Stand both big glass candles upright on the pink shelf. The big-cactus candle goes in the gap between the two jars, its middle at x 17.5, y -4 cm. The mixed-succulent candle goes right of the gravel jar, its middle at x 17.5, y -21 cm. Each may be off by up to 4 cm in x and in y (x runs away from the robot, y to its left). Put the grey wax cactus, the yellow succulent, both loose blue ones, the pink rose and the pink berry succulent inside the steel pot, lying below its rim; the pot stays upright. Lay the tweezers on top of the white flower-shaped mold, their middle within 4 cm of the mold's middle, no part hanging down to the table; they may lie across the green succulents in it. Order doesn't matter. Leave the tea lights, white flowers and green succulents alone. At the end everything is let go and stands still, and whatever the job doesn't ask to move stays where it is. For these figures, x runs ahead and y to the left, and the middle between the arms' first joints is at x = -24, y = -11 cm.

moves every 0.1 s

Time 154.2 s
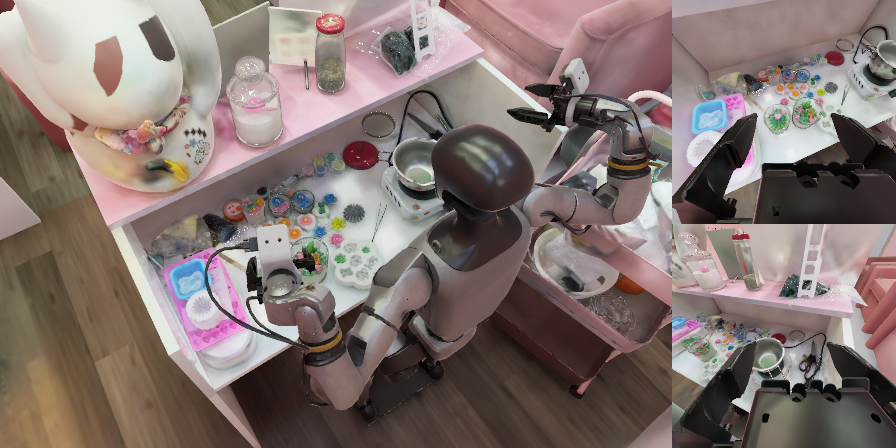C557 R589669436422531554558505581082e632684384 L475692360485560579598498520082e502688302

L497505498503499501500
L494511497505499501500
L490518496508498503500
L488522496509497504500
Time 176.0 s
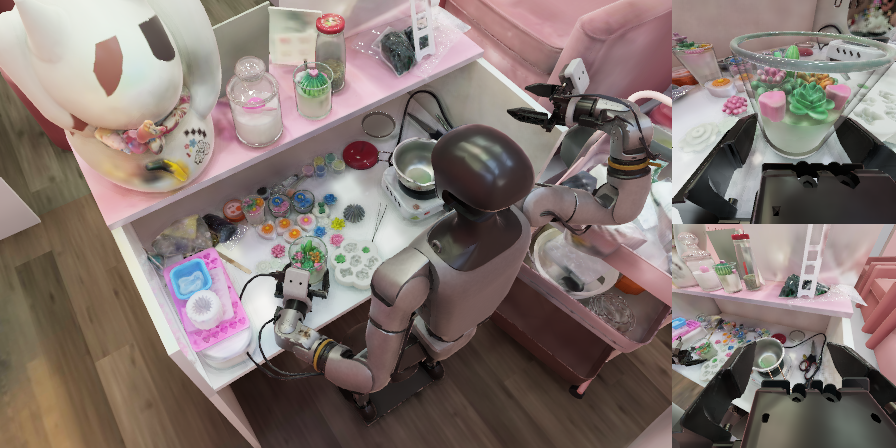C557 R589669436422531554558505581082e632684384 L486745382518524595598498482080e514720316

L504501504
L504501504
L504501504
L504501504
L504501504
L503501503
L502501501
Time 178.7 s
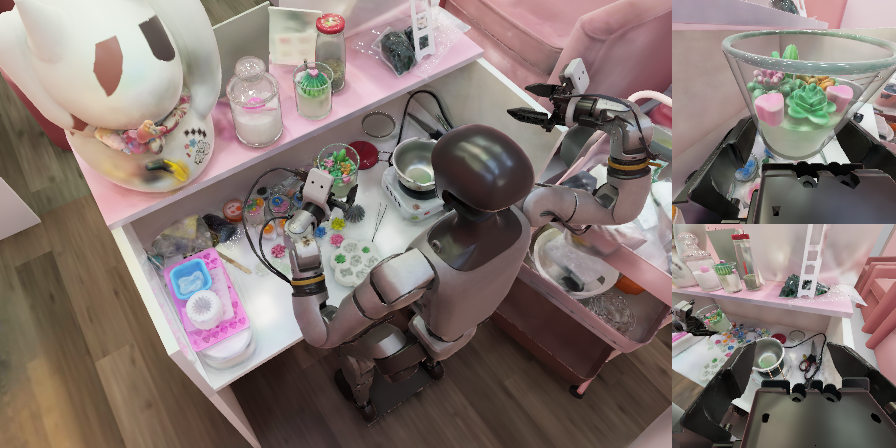C557 R589669436422531554558505581082e632684384 L504703416545516588589502454078e493715337

L535450523504508502490
L534452520504507502490
L533453519504507502490
L529455521503504502490
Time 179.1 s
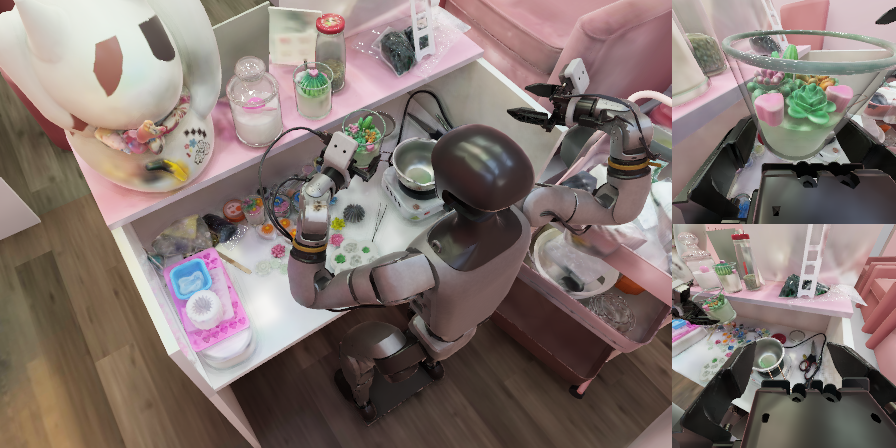C557 R589669436422531554558505581082e632684384 L514689423552515584585506447078e488710352

L526455524503502501490
L521459534501497500490
L518461543500493499490
L511473546498489498490
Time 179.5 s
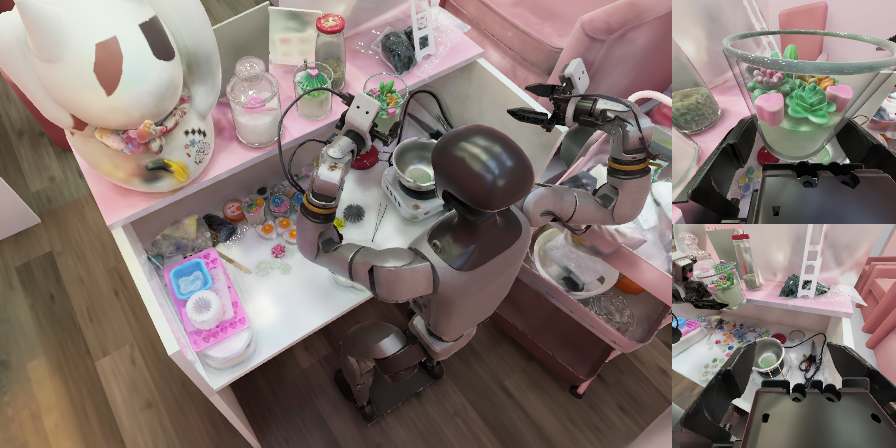C557 R589669436422531554558505581082e632684384 L525674435552515584584508447078e492698372

L505483546496487498490
L499489544496485499490
L496489544497484499490
L494489542498483498490
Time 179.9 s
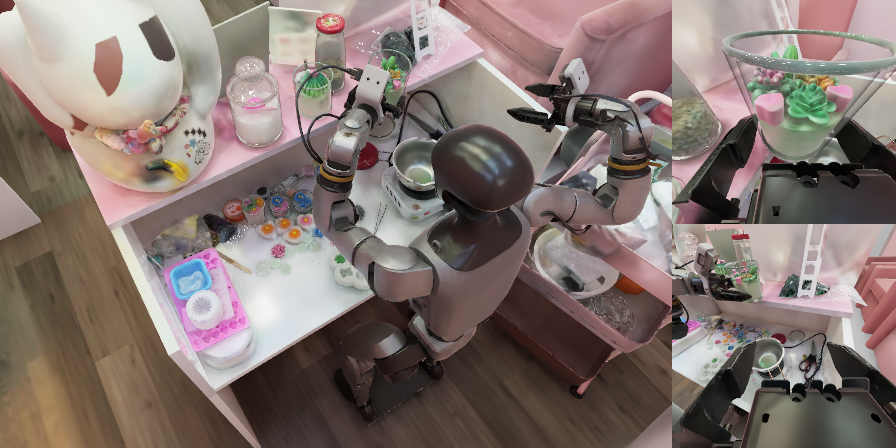C557 R589669436422531554558505581082e632684384 L526674448540522589591503458078e498692382

L492488534499485499490
L492489528500487499490
L493488524501488500490
L495488522502489500490
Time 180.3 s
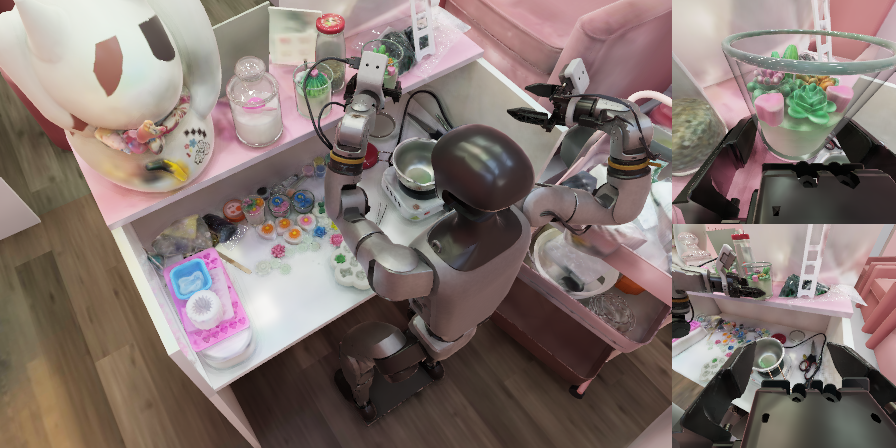C557 R589669436422531554558505581082e632684384 L523676459525528593597498474078e504689386

L496487519502491500490
L497491511503494501490
L498494506504497501490
L500496502504498502490
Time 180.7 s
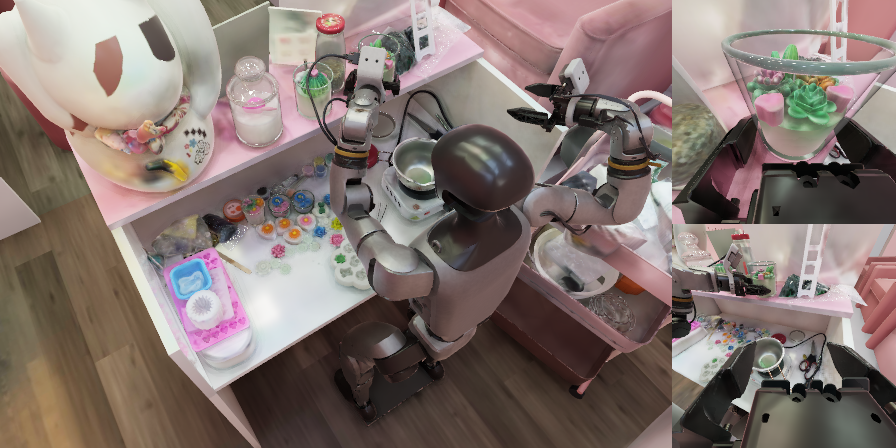C557 R589669436422531554558505581082e632684384 L522676463520527594598497480078e506688388

L501497501503499502490
L501499500
L501501500
L501503500
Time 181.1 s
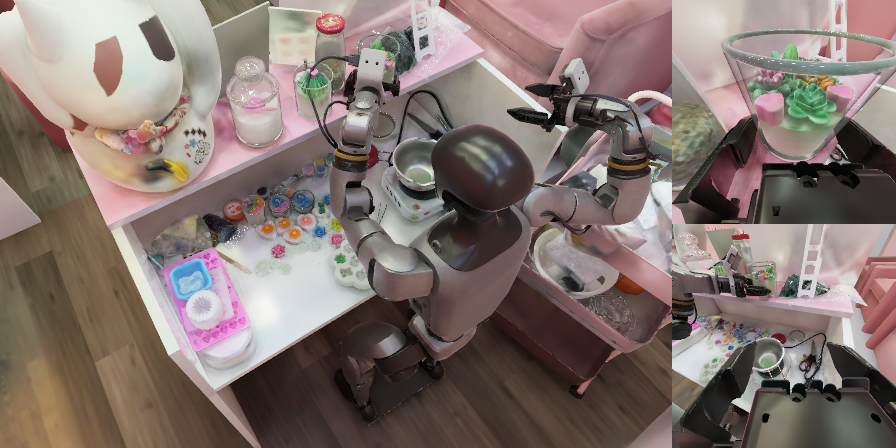C557 R589669436422531554558505581082e632684384 L522676463519525595598498481078e506689387

L501503500
L501503500
L501502500
L501502500
L501503500
L501502500
L501502500
L501503500
L501502500
L501502500
L501502500
L501502500
L501502500
L501502500
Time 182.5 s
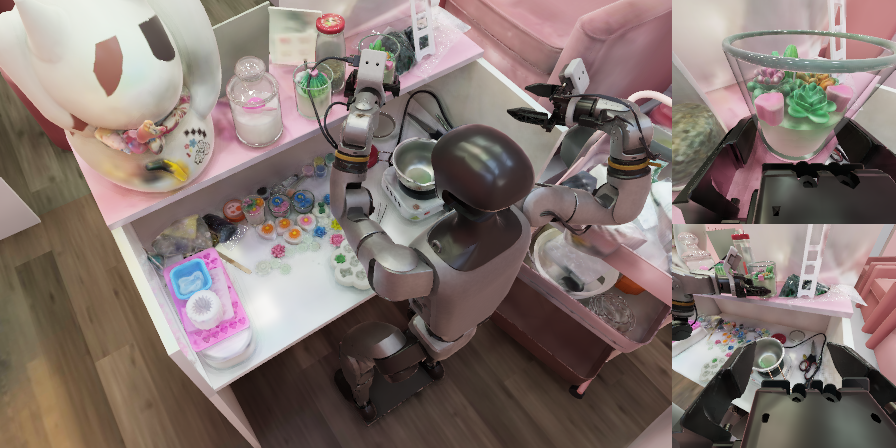C557 R589669436422531554558505581082e632684384 L522676463519524595598499481078e506690387

L501502500
L501502500
hold
hold
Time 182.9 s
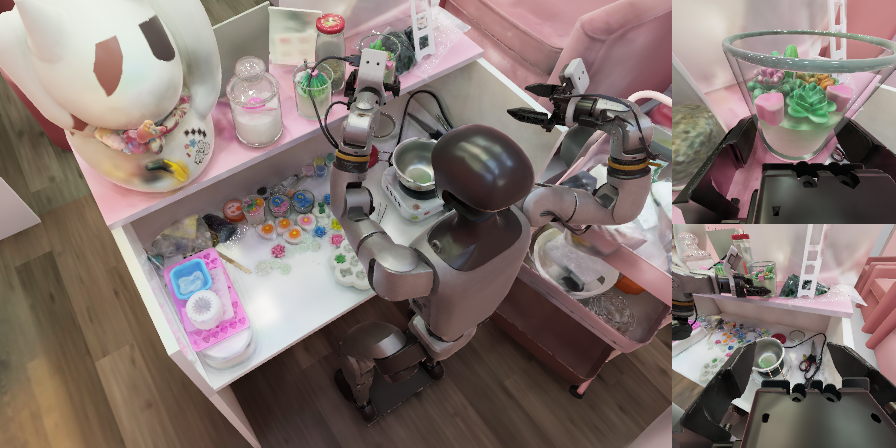C557 R589669436422531554558505581082e632684384 L522676463519524595598499481078e506689387

L500501500500500500514
hold
hold
L500492501503500499500
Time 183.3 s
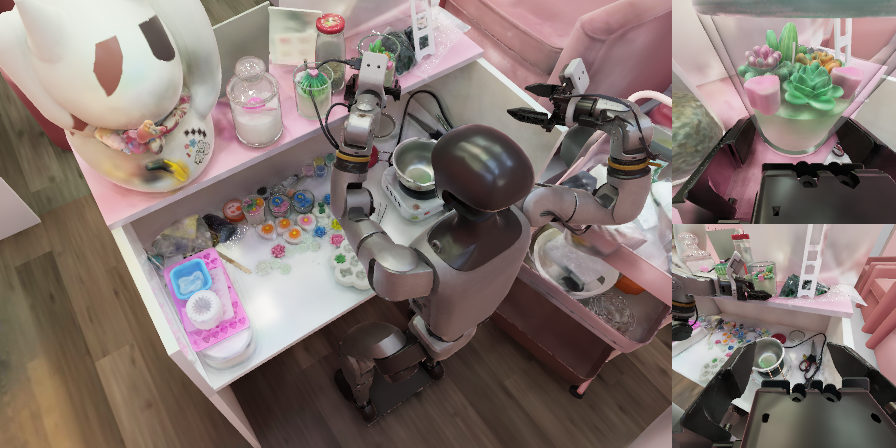C557 R589669436422531554558505581082e632684384 L522679463518529594598500481081e506690387

L500491501504500499500
L500491501503500499500
L499491493503500499500
L497491484
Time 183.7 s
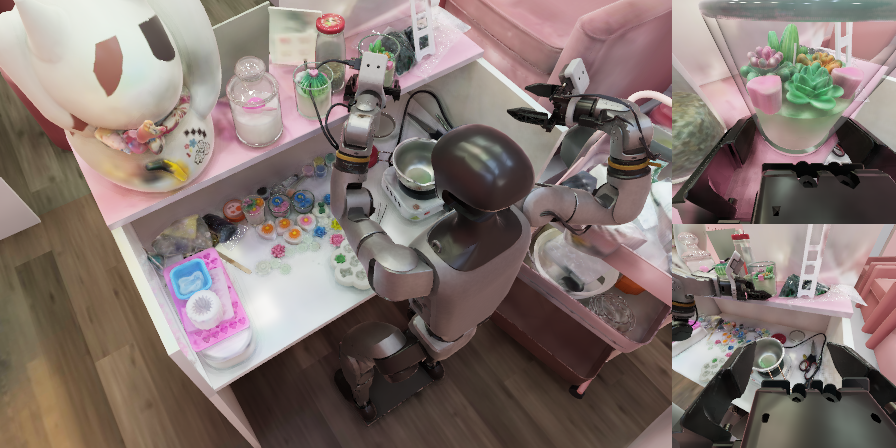C557 R589669436422531554558505581082e632684384 L522679463518528594598500482081e506690387

L496488471504502500500
L496487463504504500500
L500487462506510503500
L506487464507517506500
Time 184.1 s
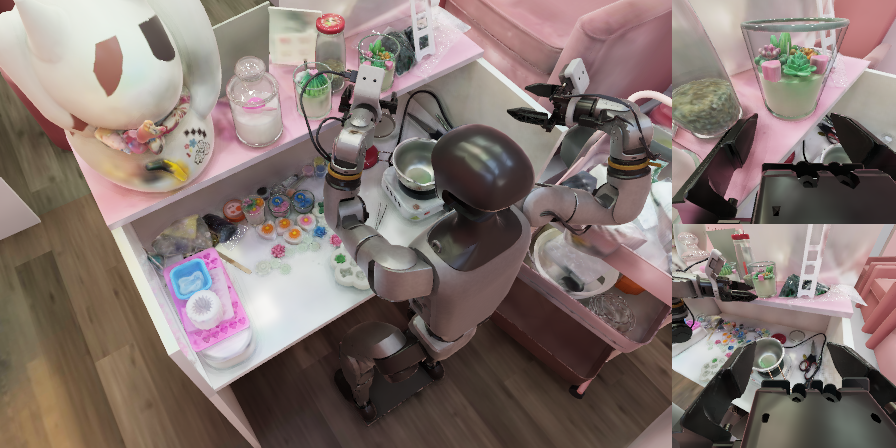C557 R589669436422531554558505581082e632684384 L519677451522526594597504477081e502694383

L512489465506521509500
L521492465504523510500
L524498465500523510500e473487479
L521504465498522511500e473484477
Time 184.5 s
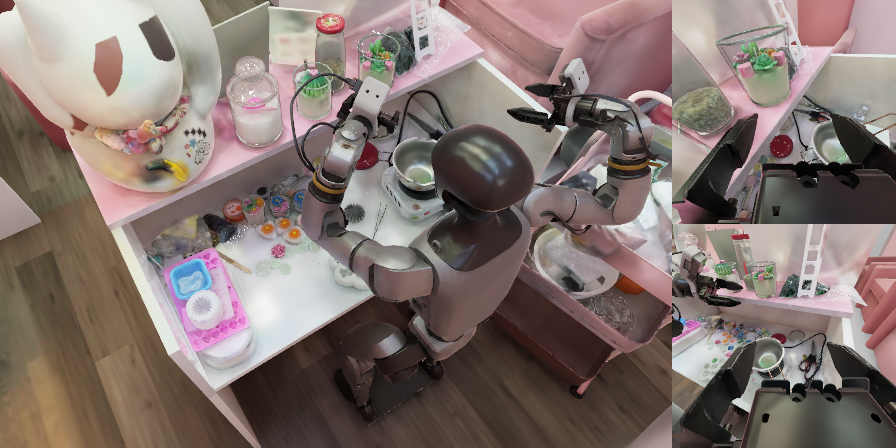C557 R589669436422531554558505581082e632684384 L523676439539529587588516455081e492692377

L519516469493520509500
L517525474491517508500
L510522483492511505500
L503526489492506504500
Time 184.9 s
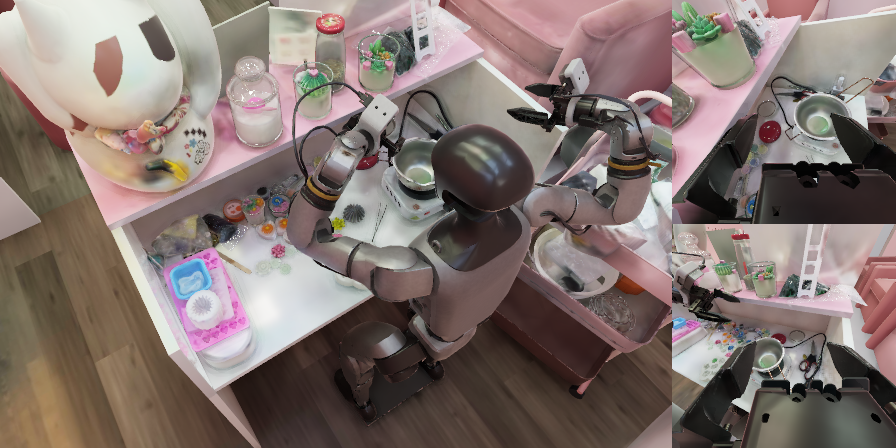C557 R589669436422531554558505581082e632684384 L527685431549544575577518439081e487689371

L498530493490504504500e491498487
L494536494488502505500e491498486
L497522497493501502500
L498522498493501500500
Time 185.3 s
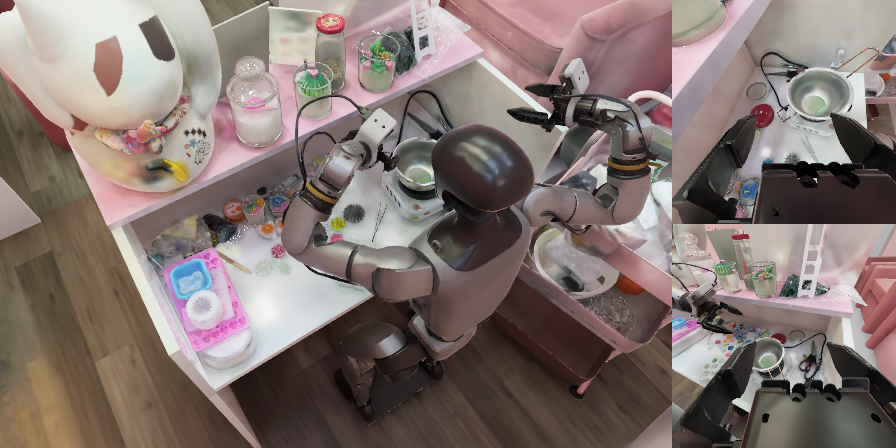C557 R589669436422531554558505581082e632684384 L526697428548556567574515435081e485689367

L492527498492500501500
L488534498490499503500
L489523501494498503500
L490523500494498502500
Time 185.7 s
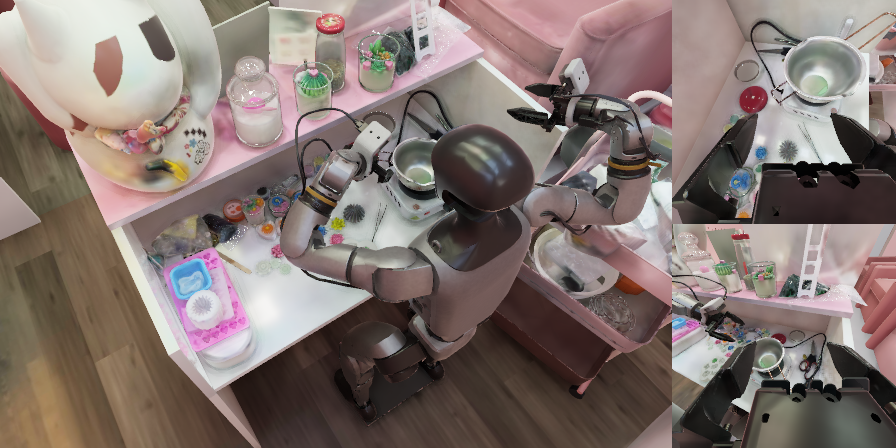C557 R589669436422531554558505581082e632684384 L523709427545566560574509434081e484691365

L488527498493498502500
L485533497491498503500
L488522500494498503500
L489522499494498503500
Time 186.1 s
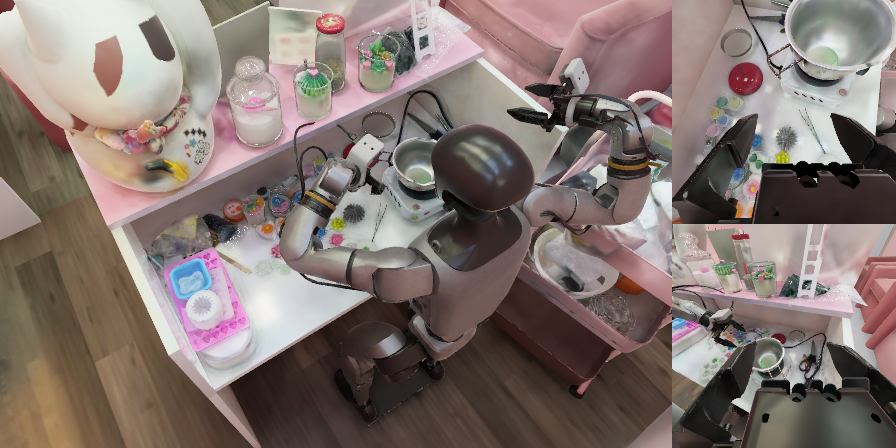C557 R589669436422531554558505581082e632684384 L520719425542574553575505434081e484692364

L487526497493498503500
L486531495493498503500
L488522498495498502500
L490517498497499502500
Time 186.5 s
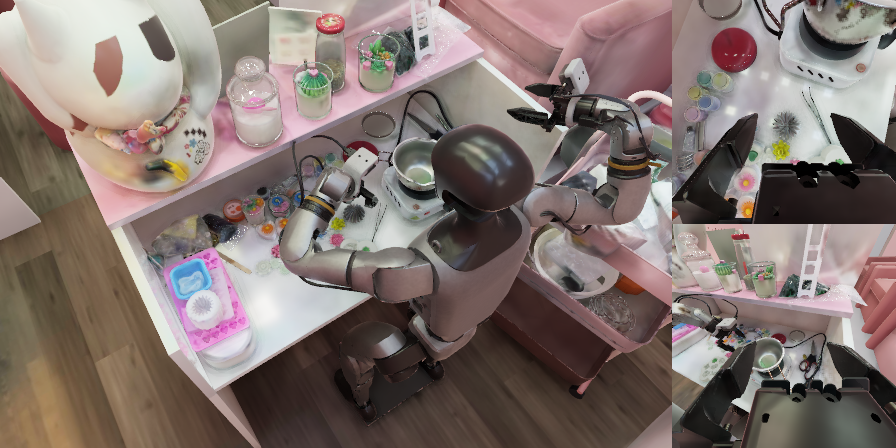C557 R589669436422531554558505581082e632684384 L515731422537582544576501435081e484694363

L491514499497499502500
L492513499498499501500
L492511500498498501500
L494508500
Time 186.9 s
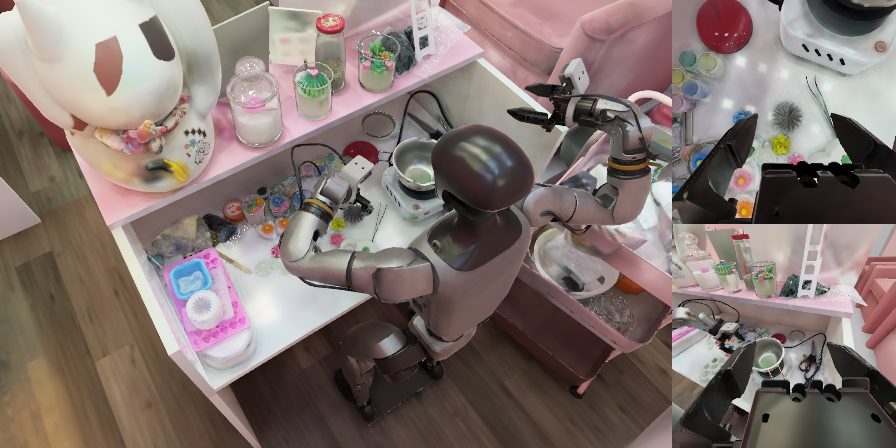C557 R589669436422531554558505581082e632684384 L513737420535585540577499436081e484695362

L494505501500499501500
L496503502
L496502503501499500500
L497501503501500500500
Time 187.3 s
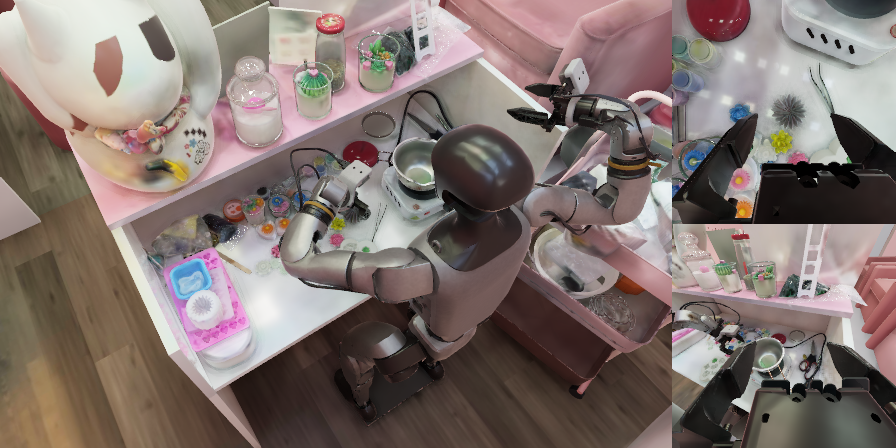C557 R589669436422531554558505581082e632684384 L512740419533586538577499436081e484695362

L497501503
L497501503501499500500
L498498504
L499497504
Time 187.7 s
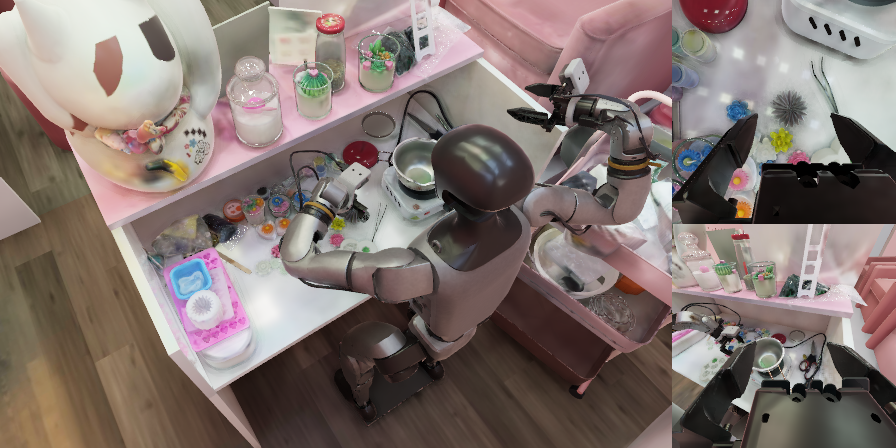C557 R589669436422531554558505581082e632684384 L511741419533587536577498436081e484696362

L499496504
L499496505
L499495505
L499495505
L499495504
L499495504
L499495505
L499495505
L499495505
L500495505
L499495505
L500495504
L499495504
L500495504
L500495504
L500495504
L500495504
L500495504
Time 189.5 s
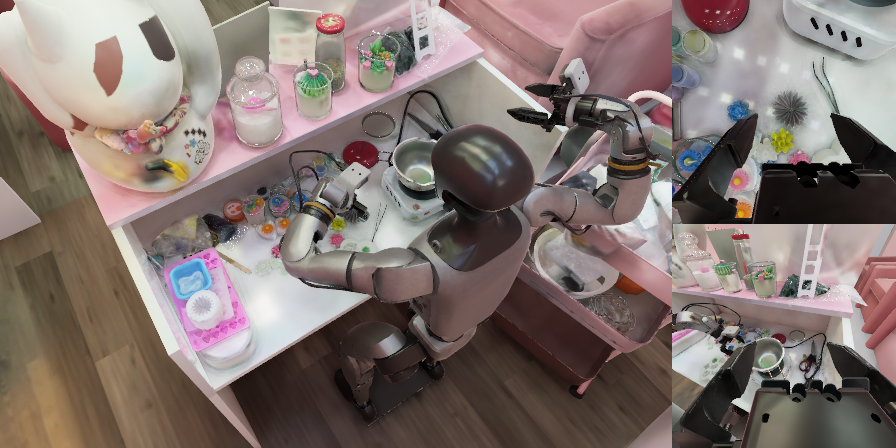C557 R589669436422531554558505581082e632684384 L511741419533587537577498436081e484696362

L500496503
L500497502
hold
hold
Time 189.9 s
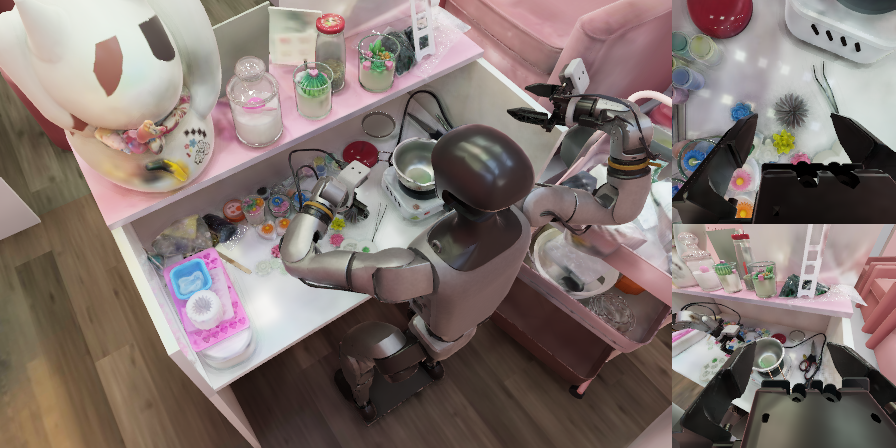C557 R589669436422531554558505581082e632684384 L511740420533586538577499437081e484696362

hold
L502502503500500499494
L505505507500501499494
L504511506
L501516502
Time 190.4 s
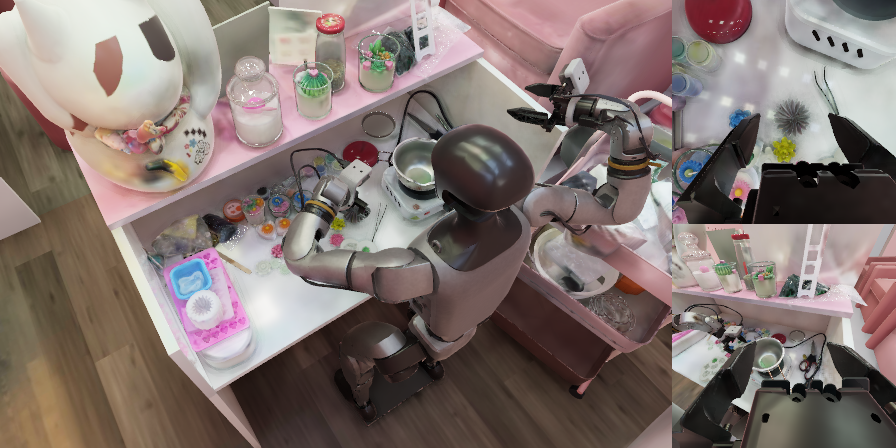C557 R589669436422531554558505581082e632684384 L512742422534586539577498436075e485697364

L499517500
L500516500
L500513500
L499509499
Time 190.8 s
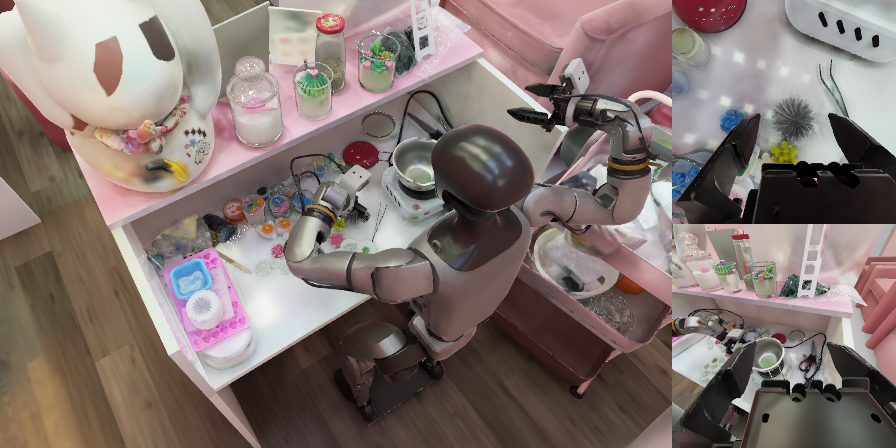C557 R589669436422531554558505581082e632684384 L513747422534586539577498436075e486699363

L499508499
L500508499
L500509499
L500509499
